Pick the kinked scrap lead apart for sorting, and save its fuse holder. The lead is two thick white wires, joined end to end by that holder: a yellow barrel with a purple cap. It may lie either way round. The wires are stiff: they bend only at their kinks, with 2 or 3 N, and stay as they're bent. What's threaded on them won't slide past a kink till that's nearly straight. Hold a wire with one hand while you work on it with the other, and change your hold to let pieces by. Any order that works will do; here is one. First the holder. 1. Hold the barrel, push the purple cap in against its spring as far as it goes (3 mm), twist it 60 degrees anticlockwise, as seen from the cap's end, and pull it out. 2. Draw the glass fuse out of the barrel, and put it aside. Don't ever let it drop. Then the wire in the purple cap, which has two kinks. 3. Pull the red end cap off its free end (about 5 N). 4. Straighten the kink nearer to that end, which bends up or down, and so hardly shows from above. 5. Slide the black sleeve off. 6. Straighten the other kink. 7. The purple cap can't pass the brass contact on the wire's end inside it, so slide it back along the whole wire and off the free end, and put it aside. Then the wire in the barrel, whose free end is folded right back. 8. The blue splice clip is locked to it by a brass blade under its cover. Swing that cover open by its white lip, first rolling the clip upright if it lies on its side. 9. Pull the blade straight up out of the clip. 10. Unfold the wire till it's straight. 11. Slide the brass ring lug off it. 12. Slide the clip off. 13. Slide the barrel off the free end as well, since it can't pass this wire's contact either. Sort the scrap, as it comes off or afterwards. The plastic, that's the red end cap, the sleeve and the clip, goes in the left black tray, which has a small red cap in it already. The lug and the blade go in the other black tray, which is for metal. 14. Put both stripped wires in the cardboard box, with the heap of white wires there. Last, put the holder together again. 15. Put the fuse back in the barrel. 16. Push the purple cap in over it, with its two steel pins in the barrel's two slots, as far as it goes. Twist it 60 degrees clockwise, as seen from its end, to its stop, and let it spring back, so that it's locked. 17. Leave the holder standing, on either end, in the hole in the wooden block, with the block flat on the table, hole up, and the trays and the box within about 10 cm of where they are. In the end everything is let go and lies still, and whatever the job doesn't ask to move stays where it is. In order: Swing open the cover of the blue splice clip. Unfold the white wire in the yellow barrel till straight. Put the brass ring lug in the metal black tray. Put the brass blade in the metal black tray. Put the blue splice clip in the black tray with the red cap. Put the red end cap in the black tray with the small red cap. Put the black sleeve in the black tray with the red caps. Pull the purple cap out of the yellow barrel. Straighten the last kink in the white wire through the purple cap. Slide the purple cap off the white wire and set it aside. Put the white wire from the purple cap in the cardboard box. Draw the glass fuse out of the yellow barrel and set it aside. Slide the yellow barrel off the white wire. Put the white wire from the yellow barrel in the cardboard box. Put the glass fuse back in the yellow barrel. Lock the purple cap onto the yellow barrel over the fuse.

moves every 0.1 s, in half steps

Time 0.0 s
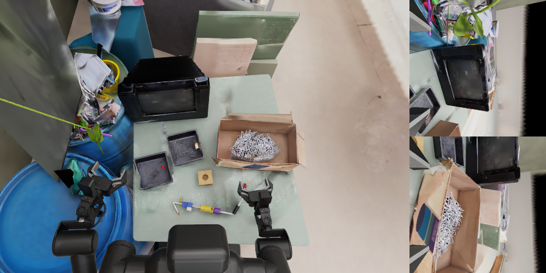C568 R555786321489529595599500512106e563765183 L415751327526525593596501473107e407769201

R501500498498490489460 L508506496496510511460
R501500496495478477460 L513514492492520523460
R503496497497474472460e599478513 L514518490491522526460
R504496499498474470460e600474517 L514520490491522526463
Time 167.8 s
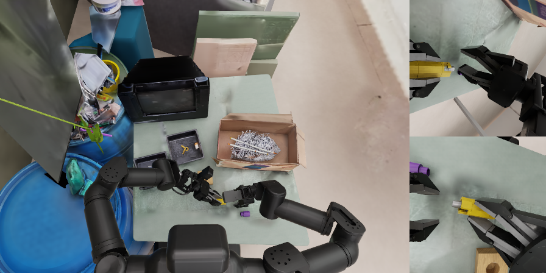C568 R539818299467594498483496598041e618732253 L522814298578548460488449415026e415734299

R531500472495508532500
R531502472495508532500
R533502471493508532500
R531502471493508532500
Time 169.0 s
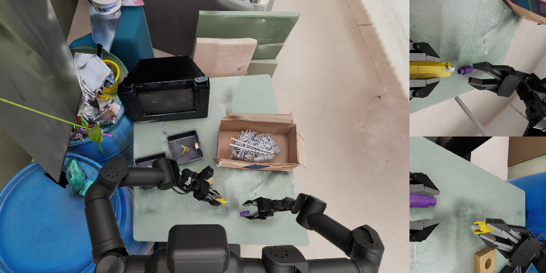C568 R550818287424565496494499600041e624723238 L522814298578548460487450415026e415734299

R508502488496502511500
R508502488499502510500
R509502486499502510500
R508502488496502511500
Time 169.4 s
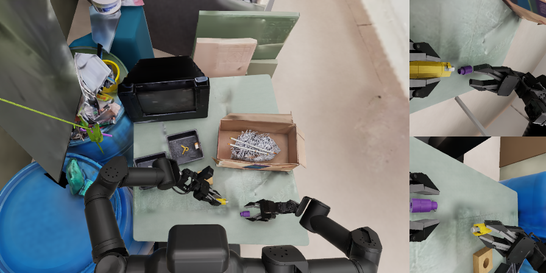C568 R551817285419559496495500600041e624725237 L522814298578548460487450415026e415734299

R504502493498502506500
R501504496
hold
hold
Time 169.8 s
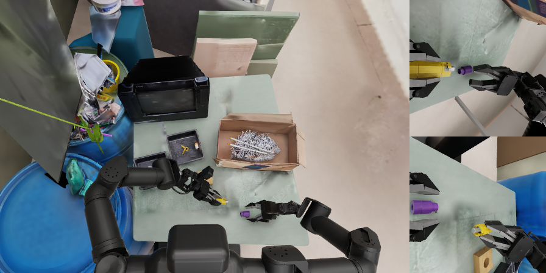C568 R551818284418557497496500600041e624726238 L522814298578548460487450415026e415734299

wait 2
R501512498
R500524500
R498528499
R498518499
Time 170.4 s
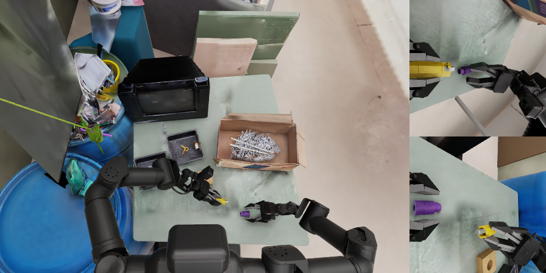C568 R551822284418557497496500600041e623728238 L522814298578548460487450415026e415734299

R500514500
R502514501
R500516500
R500516500
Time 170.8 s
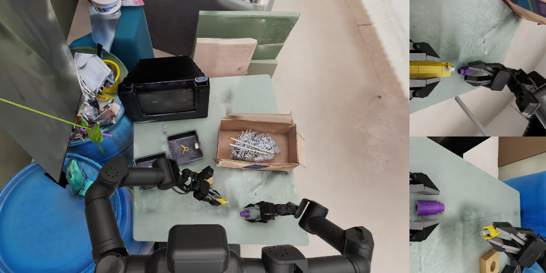C568 R551824284418557497496500600041e622730239 L522814298578548460487450415026e415734299

R498516499
R500512500
R500506500
hold
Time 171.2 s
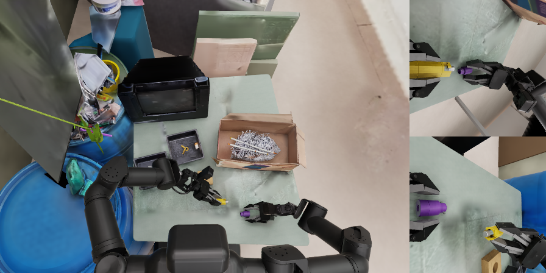C568 R551826284418557497496500600041e622732240 L522814298578548460487450415026e415734299

hold
hold
R499502502500498500460 L501502498503498499490
R499502504500498500460 L501504496503496497490
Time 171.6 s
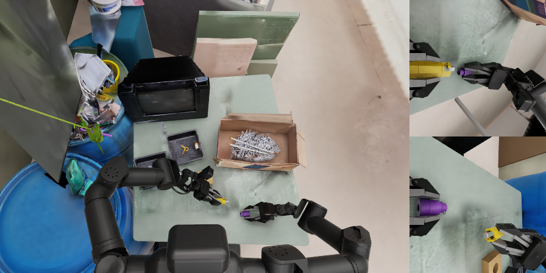C568 R551827284418557496495500600027e622732240 L522814298579548461487451414026e415734299

R499500504500498500471 L500504494
R501500503500500500475 L499502496
R495478509506498496475 L500500500
R489454513514498490475
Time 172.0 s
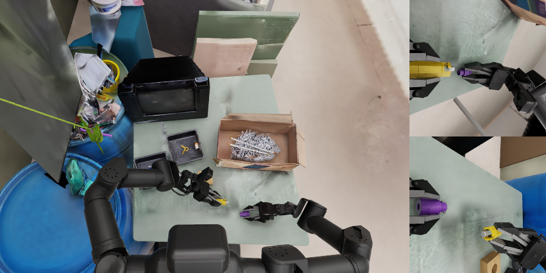C568 R551824285420560497494498600026e622730239 L522815297579547461487451414026e414735299

R479450524524494485490
R473464529529492483490
R466468531531492483490
R469470529532492481490
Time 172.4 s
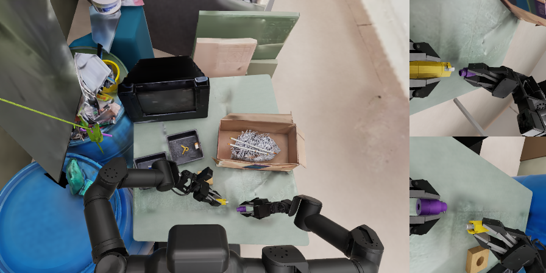C568 R546818290428570506488479597026e624723238 L522815298579547462487451414026e414735299

R472470526529494484490
R475472523525494488490
R481480519519496488490
R488486511511498493490
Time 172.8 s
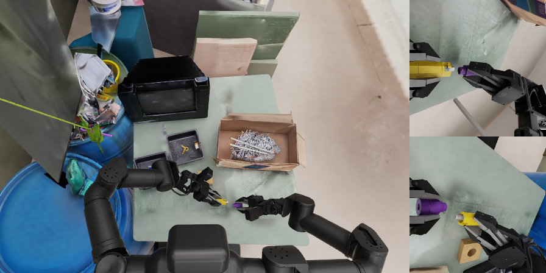C568 R541814294435574515482465592026e625721237 L522815298579547462487451414026e414735299

R490488509510498495490
R494492513511498493490
R490488511510498495490
R490488511510498495490
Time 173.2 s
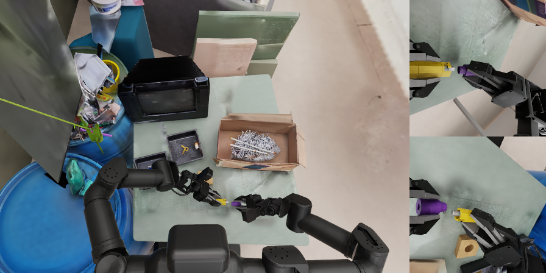C568 R540813295438576519479460589026e625720237 L522815297579547462487451414026e414735299

R490490509508498494490
R492490510508498494490
R492492510508498496490
R494494506
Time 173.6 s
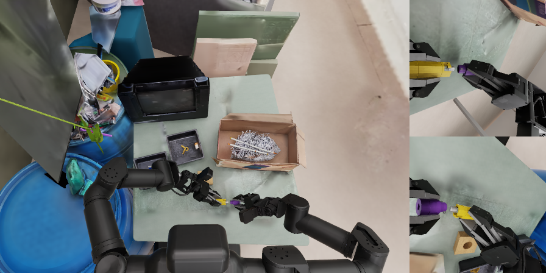C568 R539812297440577522477456587026e625720237 L522815297579547462487451414026e414735299

R497496503
R499496504
R499498504
hold
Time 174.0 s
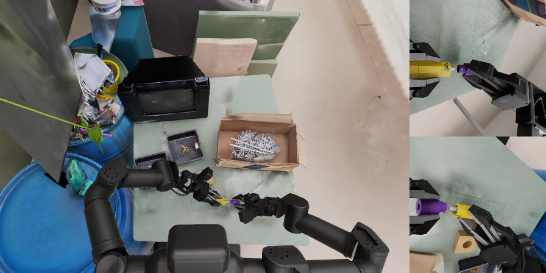C568 R538811297440577523477456587026e625720237 L522815297579547462487451414026e414735299

hold
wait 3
R498502499500498506490
R496504501498498512490
R491510501498498506490
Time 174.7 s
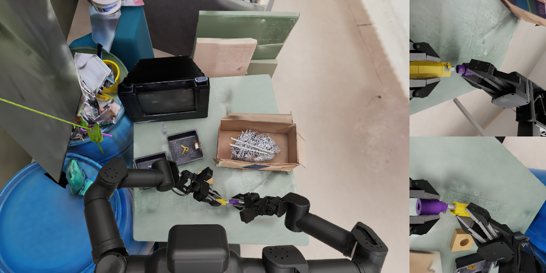C568 R537811298436574522477455586026e625721238 L522815298579547462487451414026e414735299

R484510499
R480506497
R484504497
R489502496
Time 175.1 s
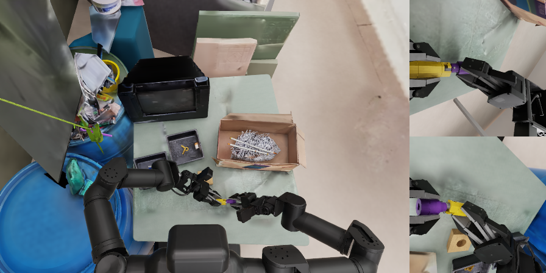C568 R534812298436574522477455586026e624724239 L522815298579547462488451414026e414735299

R491500495
R489500494
R487500494
R485496495
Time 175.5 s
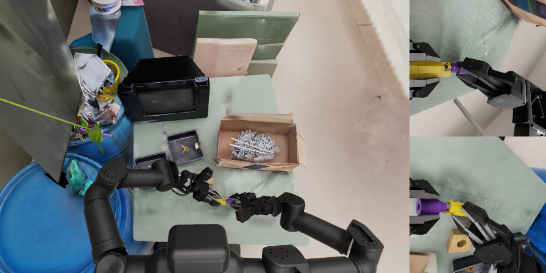C568 R534813298437575522477455586026e624724239 L521815298579548462488451414026e414735299

R484492499 L503498499
R484494497500504513490 L504498499
R485496495502510524490 L504496499
R486504487501512528490 L507494498
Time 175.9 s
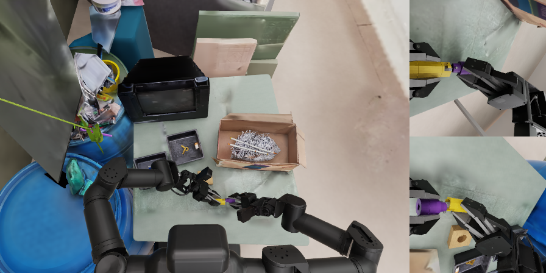C568 R533812299432568527486452587026e624724239 L521816298579548462488451414026e414735299

R484508484501512528490 L508492496
R484504486500506517490 L508492496
R484502486497500508490 L508490496
R482496490498498506490 L508490496
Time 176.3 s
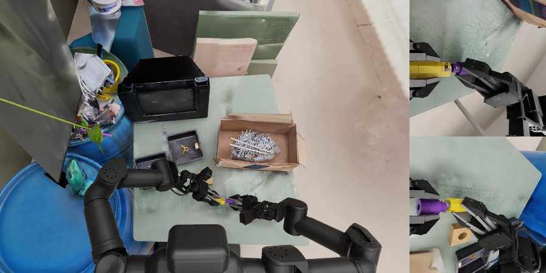C568 R533814298429563531494450587026e624725238 L521816298579549462489451414026e414735299

R484496490 L510490497
R484494490 L510490497
R484494490 L510490497
R484494490 L510490497
R484494490 L510490497
R484494490 L510490497
R484494490 L510490497
R484494490 L510490497
R484494490 L510490497
R484494490 L510490497
R484494490 L510490497
R490492492498492495490 L510490497
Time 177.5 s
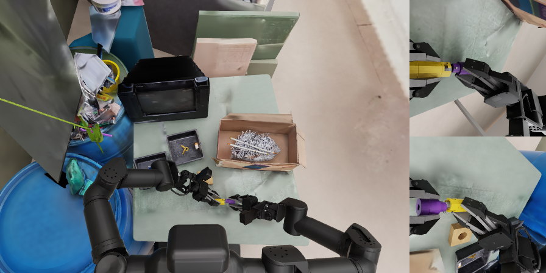C568 R533814298429564530493451587026e624725238 L521816298579549462489451414026e414735299

R496490492498490489490 L510490497
R503486499498490487490 L510490497
R504488499499492491490 L507492498
R506490502499492489490 L504496499
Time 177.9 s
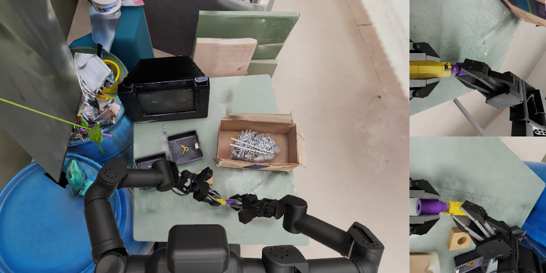C568 R534813297433570524483454587026e624723238 L522815298579547462488451414026e414735299

R509492499498492487490
R509492503500494487490 L498502499
R508496503500498494490 L496504501
L496504501
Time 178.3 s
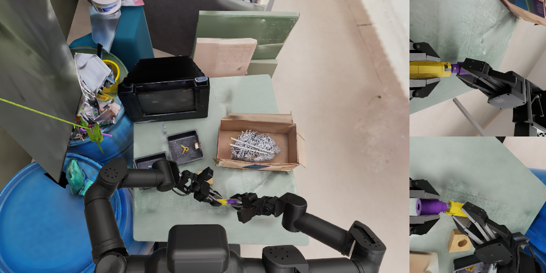C568 R535812297437575522477455586026e624722239 L523814297580547462487451414026e414735299

L496504501
L496504501
L497504501
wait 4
R498502499
R494504500498498499490
R491504501
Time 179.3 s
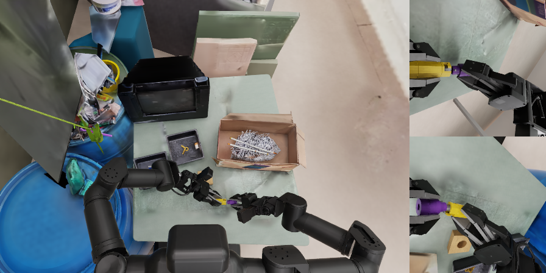C568 R535812297437575521476456587026e624723239 L522815298579547462488451414026e414735299

R490502503
R495502502
hold
hold
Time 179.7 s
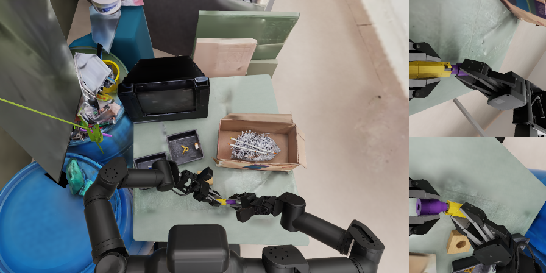C568 R534812297437575521476456587026e624723239 L522815298579547462488451414026e414735299

hold
R496502499
R494502498
R491502497
R490502499
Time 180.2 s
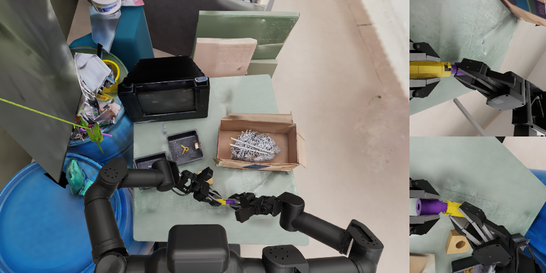C568 R533812297437575521476456587026e624724240 L522815298579547462488451414026e414735299

R491498501
R492496504
R495498502502506511490
R496500501505512523490
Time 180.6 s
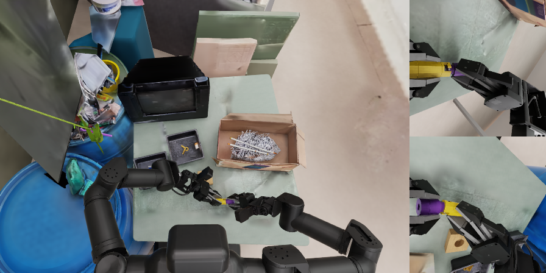C568 R532812298434571523481454587026e624725240 L522815298580547462488451413026e414735299

R495504496504514525490
R494508494504514525490
R496506494501508515490
R497504497
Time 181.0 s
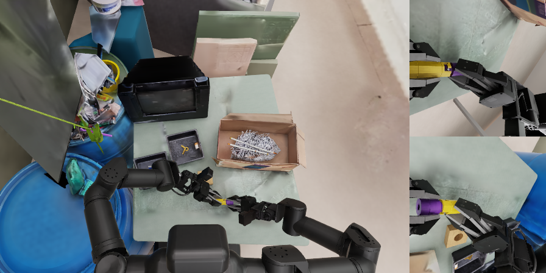C568 R531813297427562530494451587026e624726238 L522815298579547462487451414026e414735299

R500500500
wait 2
R497500501
R494502500
R491502501
R489502501
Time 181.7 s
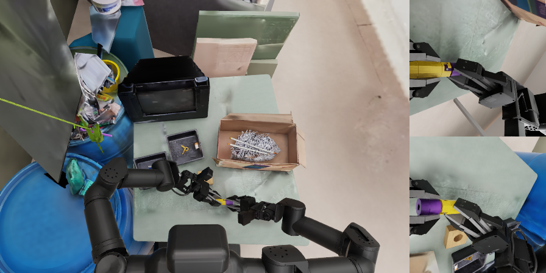C568 R530814297427562530494451587026e623726239 L522815298579548462488451414026e414735299

R491500501485502501490 L500498500517496500490
R494498500470506502490 L500498500532494498490
R495494502465506503490 L500494500535492497490
R495496502466506501490 L500494500537492498490
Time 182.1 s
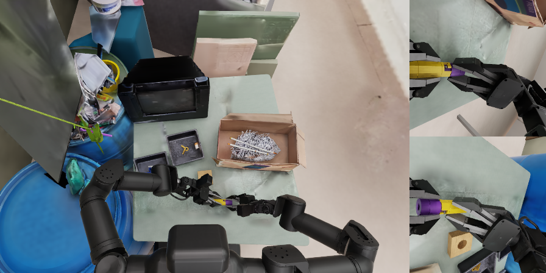C568 R530814297428567518498472596026e623727241 L522815297581554476492471405026e410734298

R495496502466506501490 L500496500537492498490
R495496502465506503490 L500494500537494498490
R495496502465506503490 L500496500537492498490
R494496504466506501490 L502496501537492498490
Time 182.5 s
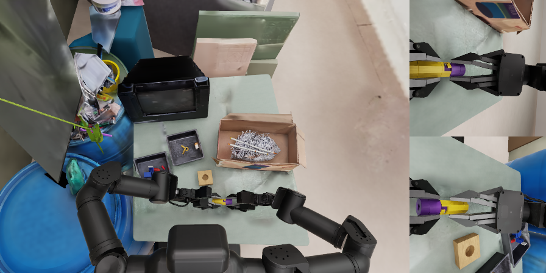C568 R530814297428569504504498600026e622729244 L522815298582557496497499400026e407733297

R499496502481504500490 L500498500520496498490
R504496501
R510496501502500501490 L500498500498500499490
R515496501
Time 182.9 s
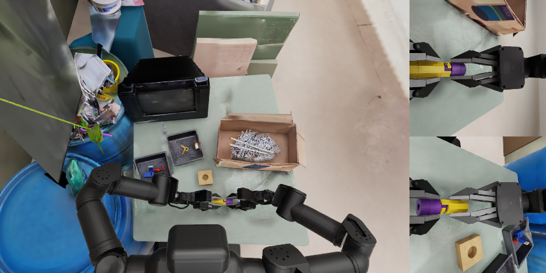C568 R531813297428569501504503600026e622729244 L522814297583556500498503400026e407733296

R510498501
R506500502
R506502502 L497502501
R506502502
R506502502
R506502502
R506502502
R506502502
R506502502
R504502501 L497504501
R504502501 L497504501
R504502501 L497504501
R504502501 L497504501
R504502501 L497504501
R504502501 L497504501497500501516
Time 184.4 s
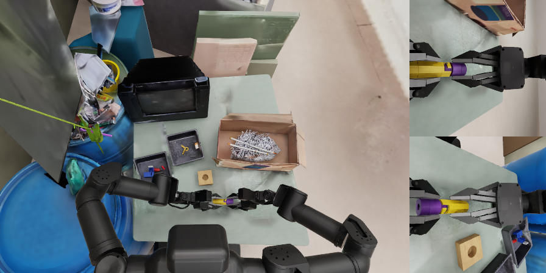C568 R531813296427569501504503600026e622728244 L522814297583556499497503400027e407733296

R504502501 L497504501497500501516
R504502501 L499502502500500500514
R494498500 L504494499501500498505
R494498500 L504496499
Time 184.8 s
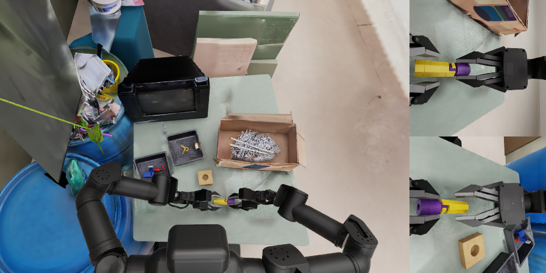C568 R532813297428570502505503600026e622728244 L522815298582557500498502400041e407733296

R496498501 L503496499
L503496499
L503496499
hold
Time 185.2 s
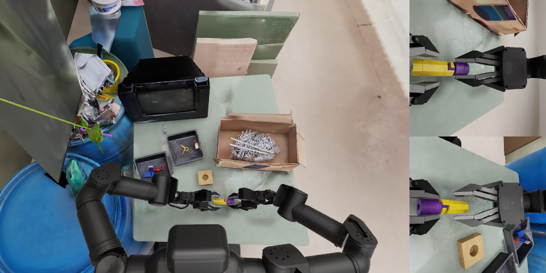C568 R532813297428569501504502600026e622728244 L522815297582557499498502400041e406732296

hold
L477484500
L453468501
R490490511509486492490 L434472503499498508500
R481482523514474484490 L430478499500498513500
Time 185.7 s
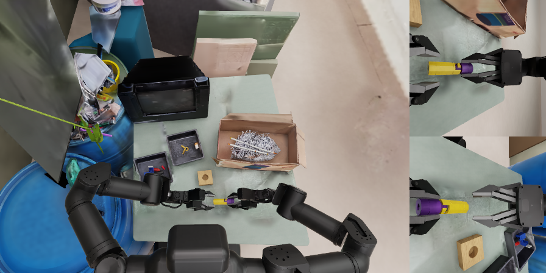C568 R531813298431572499498499600026e621729246 L512810297581559500498502400041e399727294

R471472535517470482490 L429482497499496516500
R471472535518470483490 L427488498497494520500
R472472533518470483490 L429488497497496520500
R472474533517468482490 L429486497500496519500
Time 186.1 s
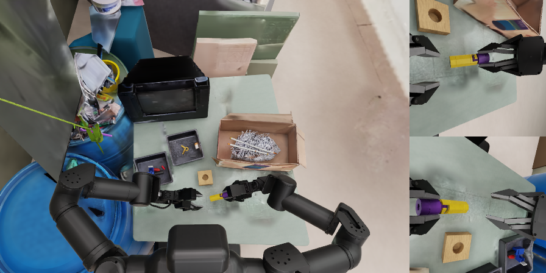C568 R526808304442581494475489596026e618731254 L498807297572569501501501400041e390717289

R472474533517468482490 L427486498500494519500
R474478531517470482490 L427488498498494518500
R476480532517470481490 L427488496497494520500
R476482532515470480490 L427488496497494520500
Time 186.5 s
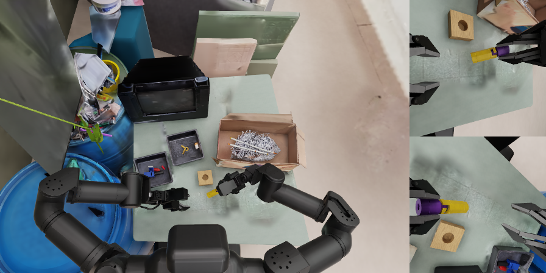C568 R522804311456589492451484586026e612733264 L483805296561579503505500400041e382710282

R476484534515470480490 L429486497498496518500
R476486534517470482490 L429486499500494519500
R476488532517470482490e464508545 L429486499500494519500
R478490533515470480490e460506543 L429486497498494518500
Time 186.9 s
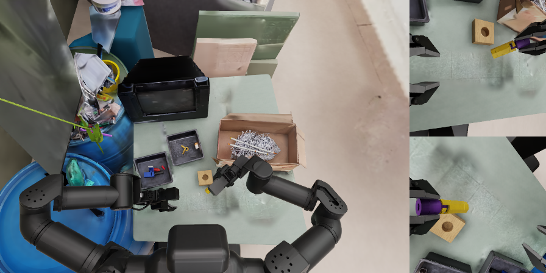C568 R517801318472596495429483569026e604734275 L467802296548588505509500400041e375705273

R474490531515470482490 L429488499497494520500
R476492534517470482490 L429486497497494520500
R476494532517470481490 L430486499500494519500e473502449
R479496531515472480490 L433486498500494517500e475508449
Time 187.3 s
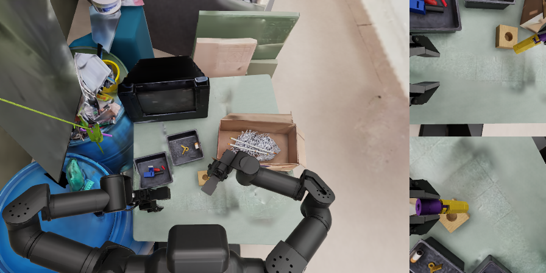C568 R512799324484599501416486552026e597733283 L454800295536593505513500401041e371703265

R485498518508482488490 L462490500501496511500
R487500521510482489490 L487496500
R484500528514474484490
R478498528515470482490
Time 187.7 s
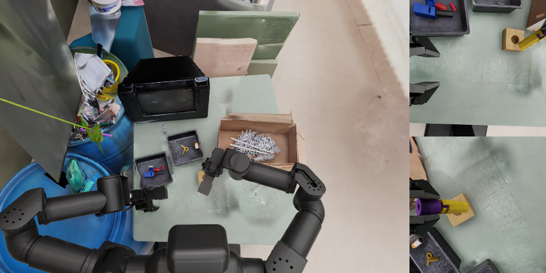C568 R509799329494600508407491536026e590731289 L451799295533594506514501401041e370703262

R482498528512476483490
R488500521509482486490
R493508514507488492490
R497514508504494495490
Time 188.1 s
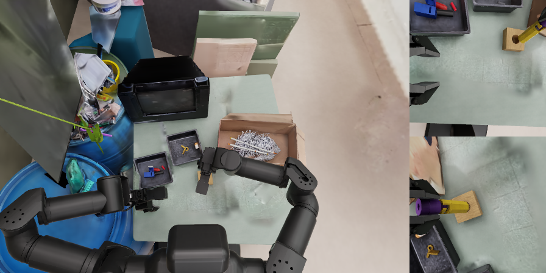C568 R506799333500599514403497524026e584729293 L451799295533594505514501401041e370703262

R499516504503496497490
R496514505503496497490
R497514503501496496490
R497514503501494496490
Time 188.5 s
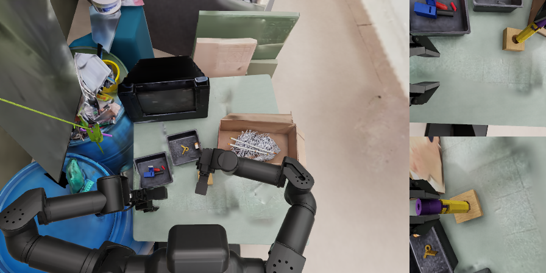C568 R505801333502599515402499521026e582730294 L450799295533594505514501401041e370703262

R499512504
R499506502
hold
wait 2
R500504500501500498490
